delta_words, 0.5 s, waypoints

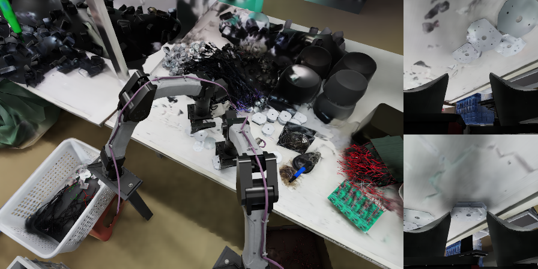R 77 889 422, 0 100 -2, 16 -1 -99, 63. L -42 846 577, -5 100 1, 17 1 -99, 74. Camera 908, 0 85 53, 100 0 0

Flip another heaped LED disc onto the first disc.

R down 3 near 2 tipaway 0 close 11 L tipaway 0 close 1
